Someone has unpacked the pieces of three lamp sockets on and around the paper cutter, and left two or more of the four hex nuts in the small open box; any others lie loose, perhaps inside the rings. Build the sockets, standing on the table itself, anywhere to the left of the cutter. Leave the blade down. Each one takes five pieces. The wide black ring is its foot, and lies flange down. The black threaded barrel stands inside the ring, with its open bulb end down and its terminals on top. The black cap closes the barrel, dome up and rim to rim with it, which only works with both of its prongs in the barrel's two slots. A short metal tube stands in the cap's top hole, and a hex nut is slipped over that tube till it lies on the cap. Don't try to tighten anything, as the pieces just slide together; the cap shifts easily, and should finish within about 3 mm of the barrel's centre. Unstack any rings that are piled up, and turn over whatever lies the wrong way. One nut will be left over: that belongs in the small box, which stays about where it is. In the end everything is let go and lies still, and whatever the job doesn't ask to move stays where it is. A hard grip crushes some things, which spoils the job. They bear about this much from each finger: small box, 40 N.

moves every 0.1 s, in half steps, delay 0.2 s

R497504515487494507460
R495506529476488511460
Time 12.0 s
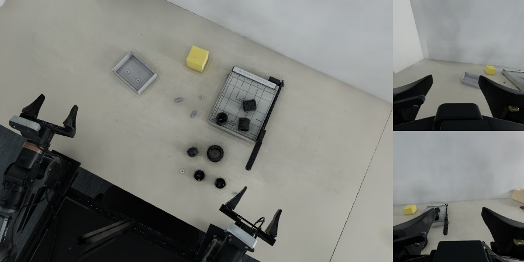C579 R545717248556502583583500444100 L400725319532515594595498468099

R491506538467482517468
R488506541463482519487
R486510541461482520500
R484514544459482520500
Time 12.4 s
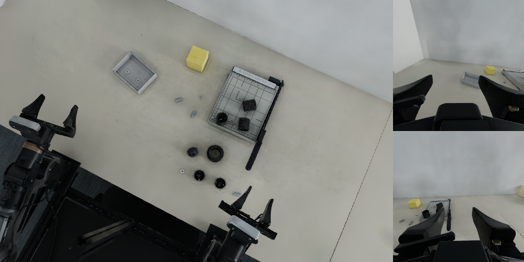C579 R543717253548520585587499451054 L400725319532515594595498468099

R484518544459482520500
R482520546459482518500
R480524547459482518500
R478526547459482518500
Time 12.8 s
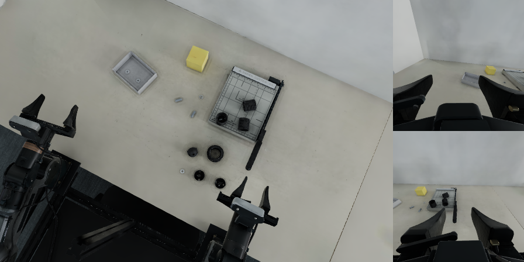C579 R540720260536544582592499460054 L400725319532515594595498468099

R476530547458482516500
R476532547458482514500
R474538546456482513500
R474540546456482513500
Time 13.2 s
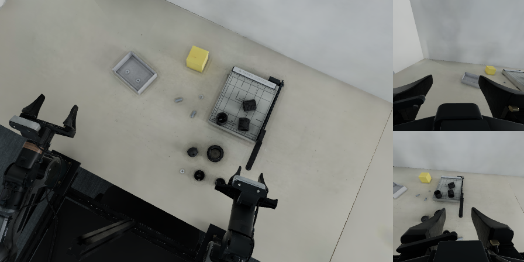C579 R536724268522565573596500471054 L400725319532515594595498468099

R472544544455484511500
R471548542455484509500
R469552539455484509500
R468558537454484507500
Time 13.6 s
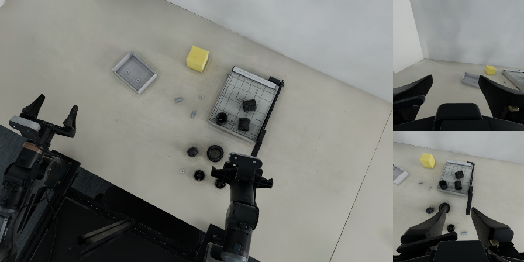C579 R532730276511583555598500481054 L400725319532515594595498468099

R466558533454484507500
R463562531454484505500
R464562525456486502500
R469558518462488501500
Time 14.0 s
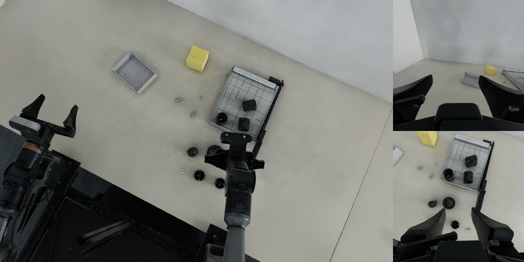C579 R526740283502594533600501490054 L400725319532515594595498468099

R474548513467490500500
R485530505480494500500
R490526502482494499500
R490526502484496499500
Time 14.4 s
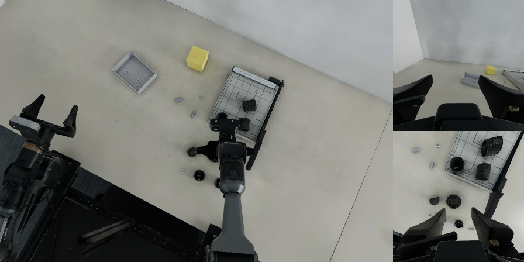C579 R520748286500599516600501497054 L400725319532515594595498468099

R490526502484494499500
R490524500485496499500
R492520500485496499500
R492518500487496498500
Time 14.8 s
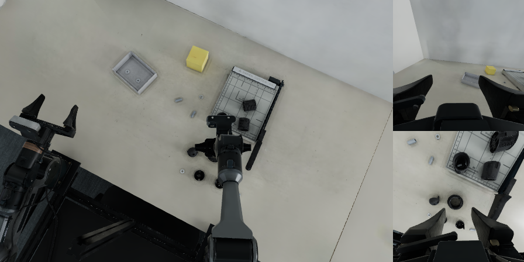C579 R519751287499600509600501499054 L400725319532515594595498468099

R494518499487496498500
R494520499487496498500
R498514498489498498500
R500510498493500497500
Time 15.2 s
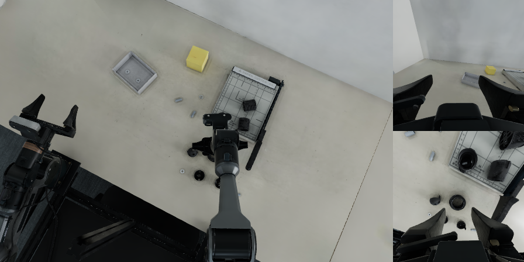C579 R517754288499600504600501502054 L400725319532515594595498468099

R501506496
R501504496
R501504496
R503504495
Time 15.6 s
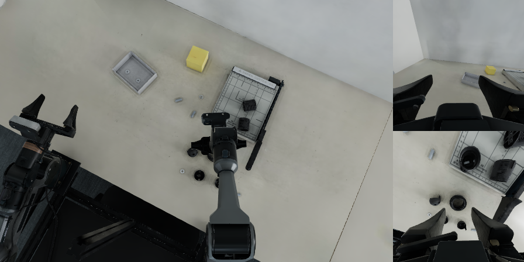C579 R517754288500600503600500502054 L400725319532515594595498468099

R502504498
hold
hold
hold
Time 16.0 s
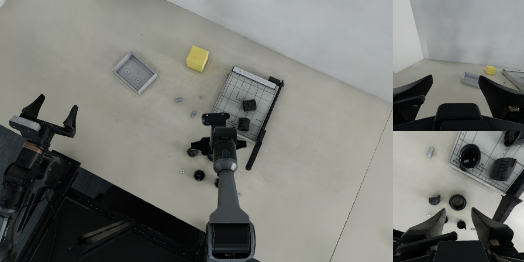C579 R517755287500600501600500502054 L400725319532515594595498468099

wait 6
R500512502502500502500
R499524506506500501500
R498538500
R497546494
R499536494
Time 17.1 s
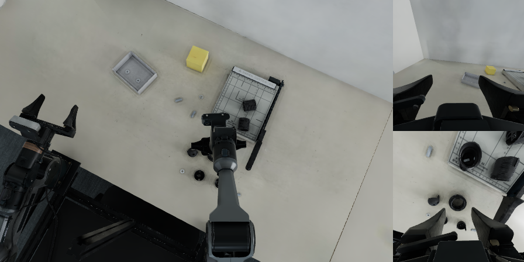C579 R517757287500600502600500502054 L400725319532515594595498468099

R499532496500498502500
R499530496
R499528496
R500524498
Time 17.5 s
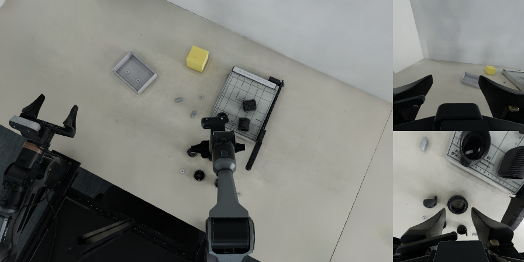C579 R517763286500600501600500502054 L400725319532515594595498468099

R500522500
R498522502
R498520502
R500518498500500500500
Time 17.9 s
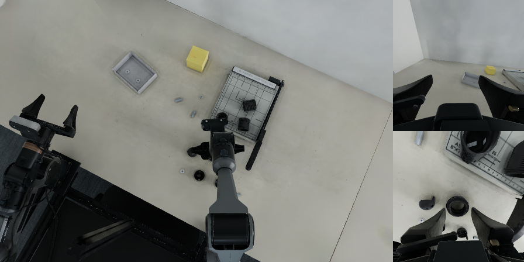C579 R517766285500600501600500503054 L400725319532515594595498468099

R499516494
R499512494
R497510496
R498506500
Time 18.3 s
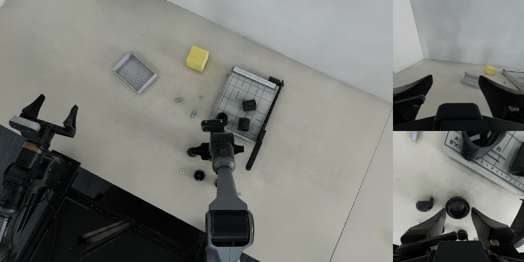C579 R517768285500600500600500503054 L400725319532515594595498468099

R498506500
R498504500
R498504500
hold
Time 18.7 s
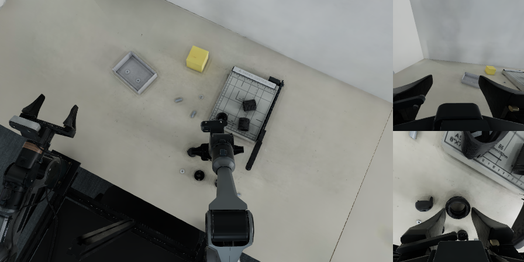C579 R517768284500600500600500503054 L400725319532515594595498468099

hold
hold
R500500500498500500475
R500500500498500500475
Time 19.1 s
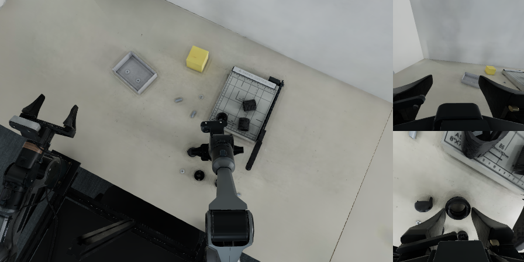C579 R517769285501600501600499503054 L400725319532515594595498468099

R500500500500500500487
R500500500500502500487
R500500500500502500487
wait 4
R495484497496498501490
R491468496492496500490
R475458517494490499490
R460454538498486500490
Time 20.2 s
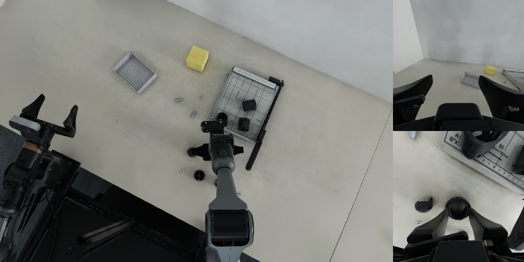C579 R517768285500600499600500503043 L400725319532515594595498468099

R466466535500488500490
R458482537500486500490
R448492538498484500490
R440494546498482500490
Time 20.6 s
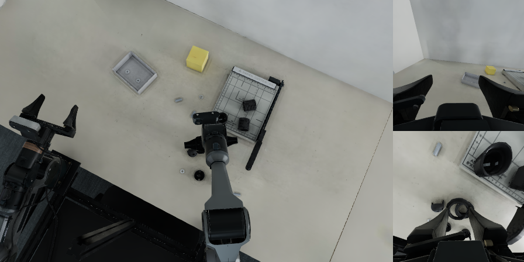C579 R510762291500600500600500510043 L400725319532515594595498468099

R431496546500480500490
R428498540500480500490
R426500539500478500490
R443500529500484498490
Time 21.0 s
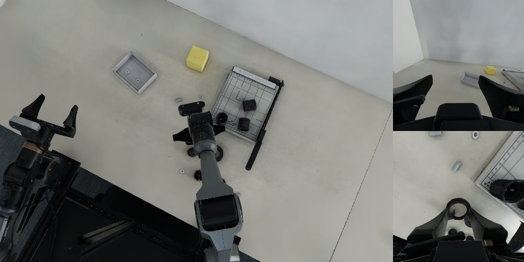C579 R499763299500600500598500521043 L400725319532515594595498468099

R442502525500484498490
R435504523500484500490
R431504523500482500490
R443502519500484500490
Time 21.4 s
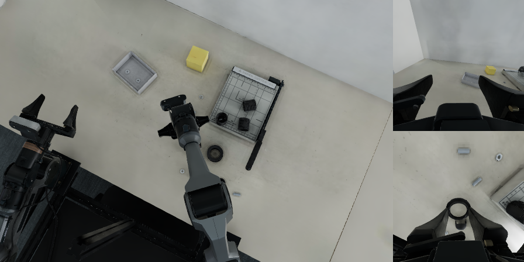C579 R488764305499600501595500530043 L400725319532515594595498468099

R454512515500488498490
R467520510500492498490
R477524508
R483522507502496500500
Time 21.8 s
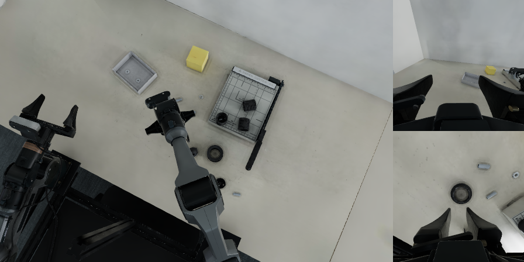C579 R478767307499600501593501538030 L400725319532515594595498468099

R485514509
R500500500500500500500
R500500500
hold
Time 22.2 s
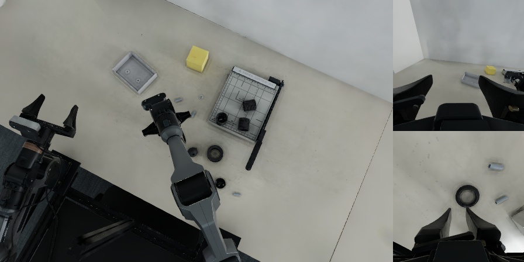C579 R476771307500600499592501539029 L400725319532515594595498468099

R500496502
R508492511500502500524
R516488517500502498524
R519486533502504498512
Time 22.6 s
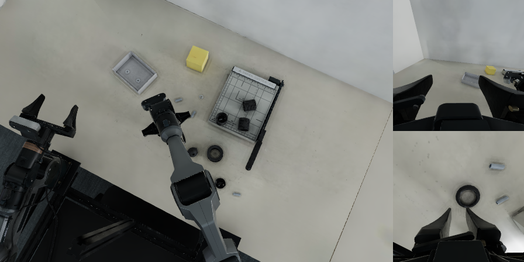C579 R476771307500600499592501538040 L400725319532515594595498468099

R522486539502506498500
R518488529
R515498524502502500500
R510504522504502501500
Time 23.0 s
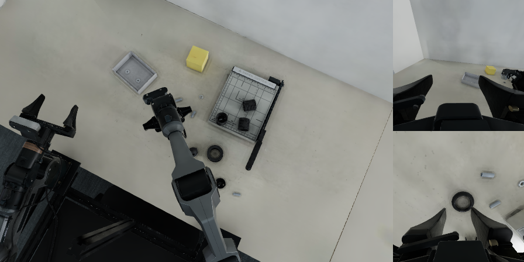C579 R477769313500600501593500536052 L400725319532515594595498468099

R508506519
R507508515
R505508513
R502510512
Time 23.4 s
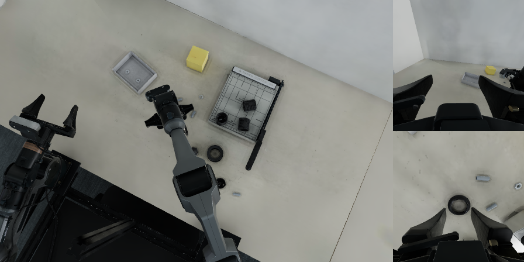C579 R478771314500600500594500535052 L400725319532515594595498468099

R504510511
R505510507
R507510503500500500500
R506508501
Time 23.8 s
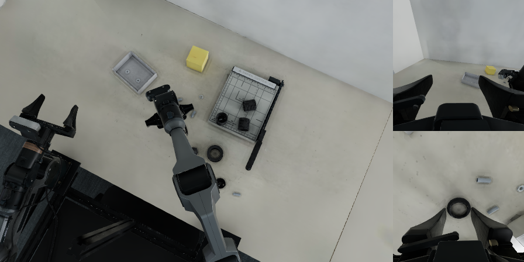C579 R478773315499600501594500535052 L400725319532515594595498468099

R506504501
R507500503
R507500503
R507500503
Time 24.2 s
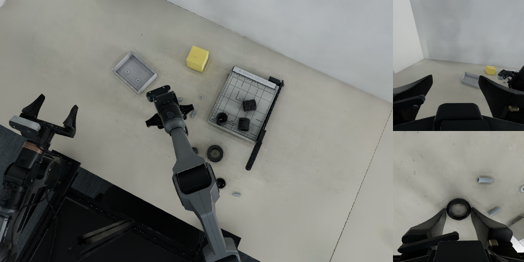C579 R479774315500600500594500534052 L400725319532515594595498468099

R505500503
R504500501
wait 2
R500498502502500500477
R498496502502500500477
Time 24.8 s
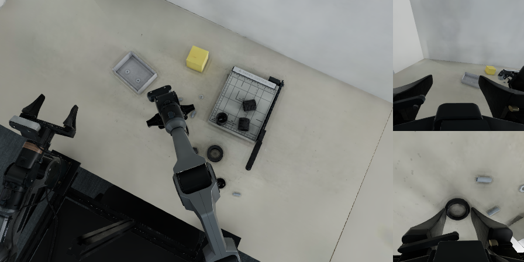C579 R479774315500600500594500535052 L400725319532515594595498468099

R498498500502500500487
R500498500500500500487
R500498500500500500487
hold
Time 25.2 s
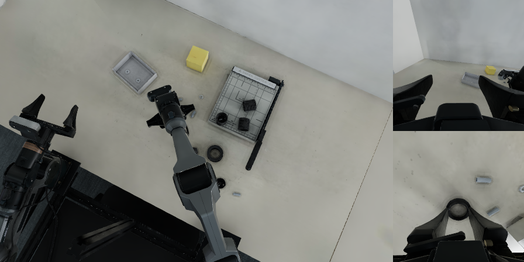C579 R479774315500600501594500535042 L400725319532515594595498468099

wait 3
R497480496
R497462493502498500490
R488454480502496500490
R479454467502492500490
R477484466500492500490
R480508471500492500490
R486520482
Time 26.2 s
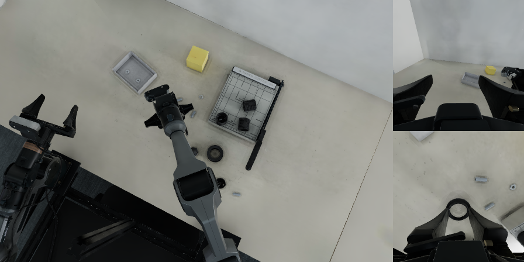C579 R477767312499600504593500537042 L400725319532515594595498468099

R492520491
R495516497
R497518496500498500490
R499518496
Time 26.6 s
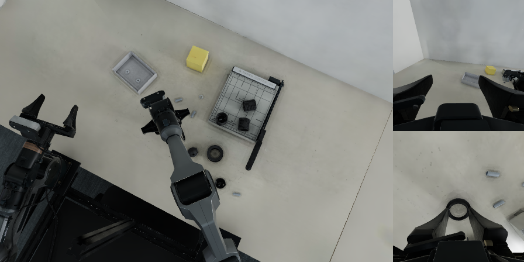C579 R475771309499600503592500539042 L400725319532515594595498468099

R499518496498500498490
R499520494
R499516496
R499514496
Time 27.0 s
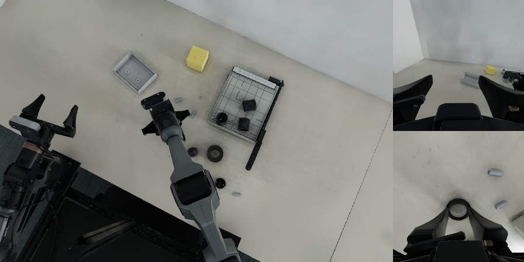C579 R475772309499600503592500539042 L400725319532515594595498468099

R500512498
R498510498
R498510498
R498510498
R500506498
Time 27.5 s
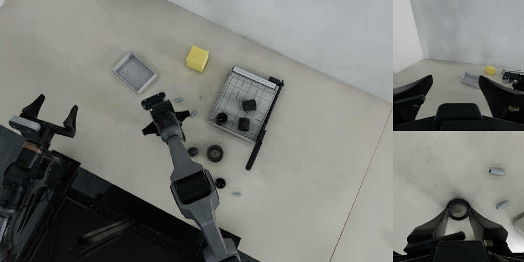C579 R476773309499600502592500539042 L400725319532515594595498468099

hold
hold
hold
R500500500498500500514
R500500500498500500514
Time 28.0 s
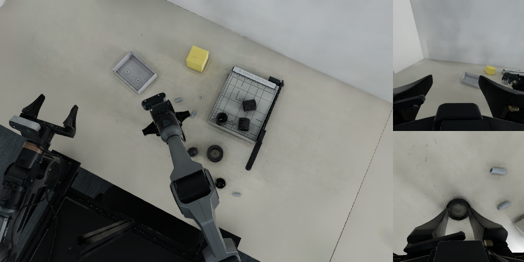C579 R476774309499600502592500539042 L400725319532515594595498468099

R500500500500498500510
hold
hold
hold
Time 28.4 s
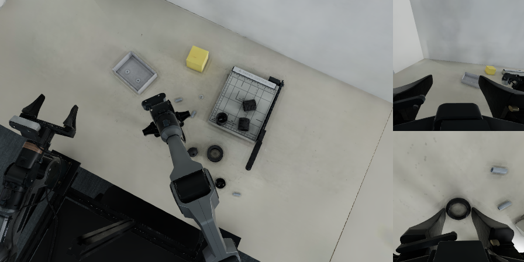C579 R476774308500600502592500539055 L400725319532515594595498468099

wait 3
R500492498498500500500
R501484496
R507468495498498502500
R513452491499496504500
R527442495507490515514
R540440498515486526514
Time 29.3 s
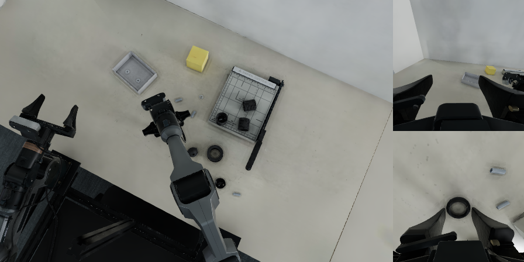C579 R476771308499600502591500542055 L400725319532515594595498468099

R561456488517490525507
R570468482521496523500
R575474475520500521500
R550482484515500513500
